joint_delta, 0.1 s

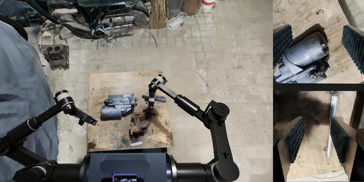R joints -15 83 -52 77 82 -34, 463 -150 57, -1 -5 -100, 98 -18 0, 33. L joints -14 27 -120 82 -95 -27, 305 278 251, 7 1 -100, 50 86 4, 62. Camera 68 -48 1346, 37 1 -93, -1 -100 -2

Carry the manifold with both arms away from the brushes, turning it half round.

R503504499497509505503 L508525500511511459499
